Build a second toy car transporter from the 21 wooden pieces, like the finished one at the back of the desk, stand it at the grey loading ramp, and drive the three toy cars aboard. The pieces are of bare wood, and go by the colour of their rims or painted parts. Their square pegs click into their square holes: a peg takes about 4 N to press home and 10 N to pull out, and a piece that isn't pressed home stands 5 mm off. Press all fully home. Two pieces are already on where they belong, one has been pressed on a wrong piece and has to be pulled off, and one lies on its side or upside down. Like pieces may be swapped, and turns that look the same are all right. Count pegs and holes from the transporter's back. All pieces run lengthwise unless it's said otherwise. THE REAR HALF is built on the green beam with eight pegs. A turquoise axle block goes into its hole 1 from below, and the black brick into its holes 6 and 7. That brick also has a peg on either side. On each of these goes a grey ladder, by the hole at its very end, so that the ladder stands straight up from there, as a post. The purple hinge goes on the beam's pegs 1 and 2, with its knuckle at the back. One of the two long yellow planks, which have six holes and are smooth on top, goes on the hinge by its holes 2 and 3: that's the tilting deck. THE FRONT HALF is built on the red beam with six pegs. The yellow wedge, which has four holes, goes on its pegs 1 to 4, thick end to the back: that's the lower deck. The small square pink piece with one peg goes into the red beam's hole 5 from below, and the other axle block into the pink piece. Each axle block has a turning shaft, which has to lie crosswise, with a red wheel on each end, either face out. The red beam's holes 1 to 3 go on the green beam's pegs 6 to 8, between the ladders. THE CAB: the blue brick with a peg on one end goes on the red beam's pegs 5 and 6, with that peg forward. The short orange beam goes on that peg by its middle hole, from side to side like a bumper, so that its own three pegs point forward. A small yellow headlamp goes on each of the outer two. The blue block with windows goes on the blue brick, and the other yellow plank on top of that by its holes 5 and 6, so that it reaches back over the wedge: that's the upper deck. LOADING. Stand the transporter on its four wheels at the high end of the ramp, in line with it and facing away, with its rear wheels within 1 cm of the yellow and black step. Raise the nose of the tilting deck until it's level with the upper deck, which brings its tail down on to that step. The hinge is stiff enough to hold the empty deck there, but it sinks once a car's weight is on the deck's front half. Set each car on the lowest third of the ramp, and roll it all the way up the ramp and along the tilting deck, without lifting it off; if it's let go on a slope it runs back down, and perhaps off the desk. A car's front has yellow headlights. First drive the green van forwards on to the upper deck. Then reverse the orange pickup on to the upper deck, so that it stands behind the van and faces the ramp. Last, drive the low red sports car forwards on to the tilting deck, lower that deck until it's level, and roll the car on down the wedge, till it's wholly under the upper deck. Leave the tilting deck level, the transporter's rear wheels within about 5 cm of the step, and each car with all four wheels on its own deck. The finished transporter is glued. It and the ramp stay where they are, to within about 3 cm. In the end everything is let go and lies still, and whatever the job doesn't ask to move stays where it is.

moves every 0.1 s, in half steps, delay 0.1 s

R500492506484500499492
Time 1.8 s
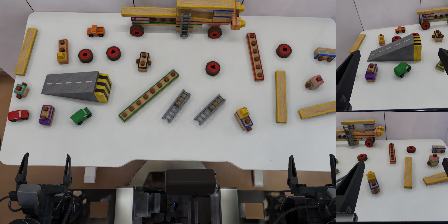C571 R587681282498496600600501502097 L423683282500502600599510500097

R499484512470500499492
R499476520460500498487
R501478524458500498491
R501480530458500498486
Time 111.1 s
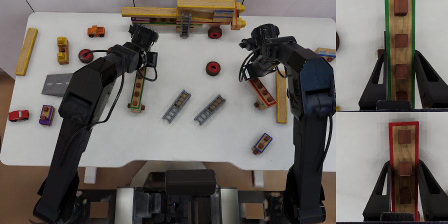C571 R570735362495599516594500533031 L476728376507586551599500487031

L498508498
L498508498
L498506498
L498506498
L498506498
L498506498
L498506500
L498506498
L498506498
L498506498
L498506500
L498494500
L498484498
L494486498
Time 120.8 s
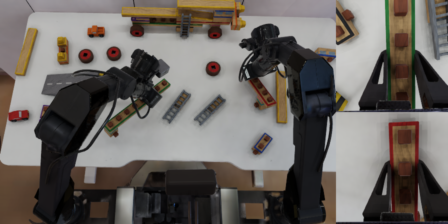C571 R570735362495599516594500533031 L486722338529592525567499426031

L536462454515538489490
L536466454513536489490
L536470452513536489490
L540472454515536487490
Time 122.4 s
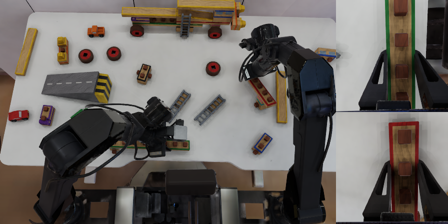C571 R570735362495599516594500533031 L499733299546589496499496400031

L519486523513500489490
L519486523513498489490
L517486523512498491490
L517486523510500490490
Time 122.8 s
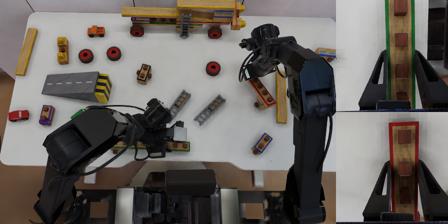C571 R570735362495599516594500533031 L500735299547588496498496400031

L517480523510500490490
L517478523510498490490
L517474523510498490490
L517474523512500491490
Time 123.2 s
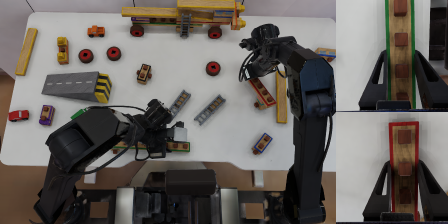C571 R570735362495599516594500533031 L500736299547588496498496400031

L517474523512500491490
L517474523510498490490
L513478519508498492490
L509482512506500494490
L508488508504500496490
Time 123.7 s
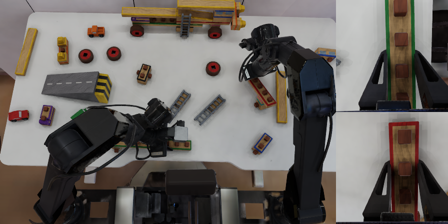C571 R570735362495599516594500533031 L501734300549587498498499400031

L504494504
L502496504
hold
hold
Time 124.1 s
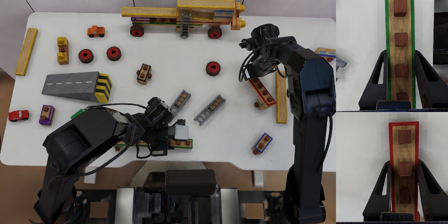C571 R570735362495599516594500533031 L502733301550587499498500400031

hold
hold
L498476508500496500490
L495452516500490500490
L492454542502476500490
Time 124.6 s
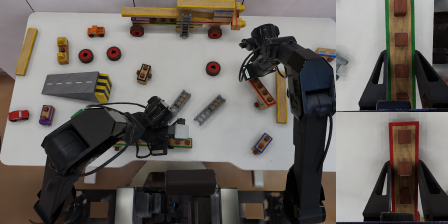C571 R570735362495599516594500533031 L501731302549587500500500400031

L487472559504466502490
L481490565502462504490
L481494563500464502490
L483496563502464500490
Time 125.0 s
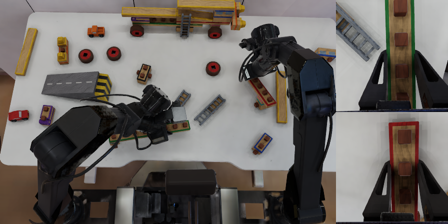C571 R570735362495599516594500533031 L499725313547587513523502403031

L481498563502462502490
L481498563500462502490
L483496563500462500490
L481498563502462498490
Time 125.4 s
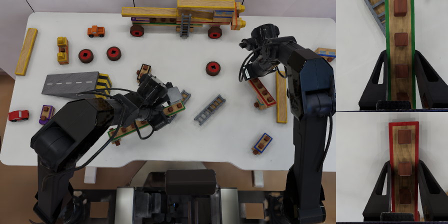C571 R570735362495599516594500533031 L495723325542587526548503412031

L481498563502464498490
L481498563502464498490
L483498563502462498490
L483498561502462496490
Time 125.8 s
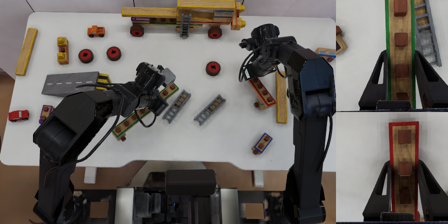C571 R570735362495599516594500533031 L492722338535586538570504428031

L483498561504464496490
L481498563504464496490
L483500561504464496490
L490502538502478498490
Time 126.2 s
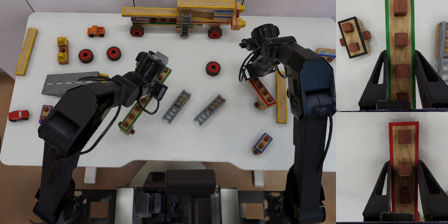C571 R570735362495599516594500533031 L488720350526584549586503449031

L491504530502484498490
L489504532502480496490
L486502537502478496490
L493506526502486498490
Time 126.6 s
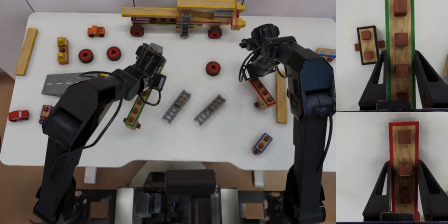C571 R570735362495599516594500533031 L486720357520582554593502463031

L491510516500494500490
L490516508
L488516509500496500490
L490516506
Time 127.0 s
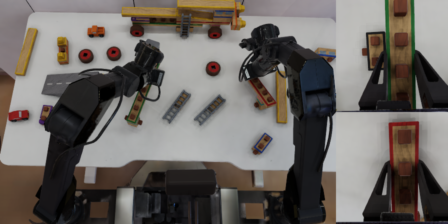C571 R570735362495599516594500533031 L484721360518581556595501468031

L490518504
L488518503498498500490
L490516504
L494512500
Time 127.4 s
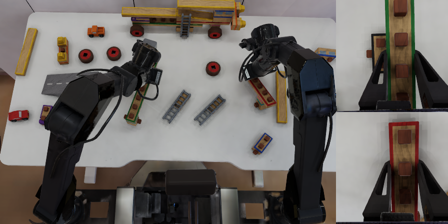C571 R570735362495599516594500533031 L482723362517581556595501470031

L498508500
L500506498
L500506498
L500508498
L500506498
L500506498
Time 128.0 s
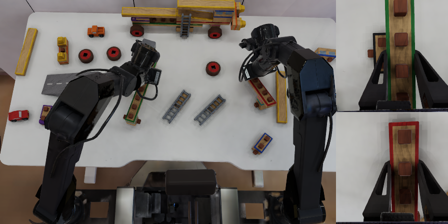C571 R570735362495599516594500533031 L482723362517581556595501470031

hold
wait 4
L488504505
L475508511
L478508509
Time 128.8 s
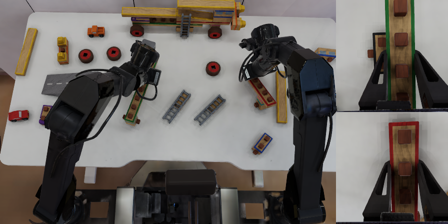C571 R570735362495599516594500533031 L481724362517581556595501469031

L480508507
L484508505
L484508505
L490508504
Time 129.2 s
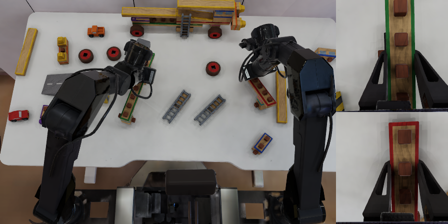C571 R570735362495599516594500533031 L477726364517581556595501469031

L498508500
L500508500
L500508500
L502510500
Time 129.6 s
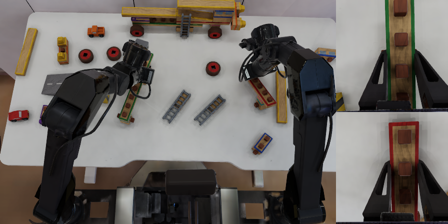C571 R570735362495599516594500533031 L476727364517581556595501470031

L500512498
L500514498
L500514498
L500512498
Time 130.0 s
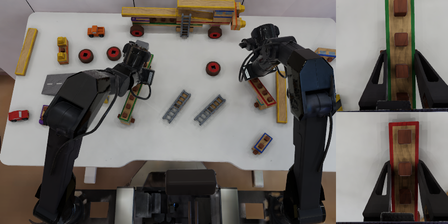C571 R570735362495599516594500533031 L476729364517581556595501470031

L500506500
hold
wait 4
L498512496498500500490
L496520492496500502490
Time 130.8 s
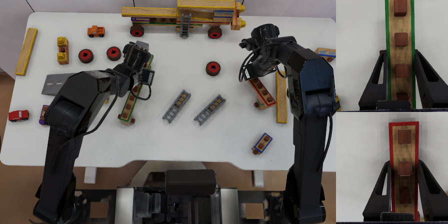C571 R570735362495599516594500533031 L476730364517581556595501470031

L495528488494500504490
L493532486492500504490
L495530486492500504490
L493530484486500507490
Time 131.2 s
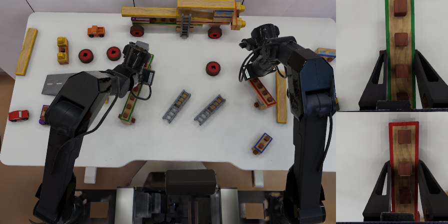C571 R570735362495599516594500533031 L476730364518580557595501470031

L493528484481500511490
L493528484484500505490
L495528484486500499490
L495528484498500496490
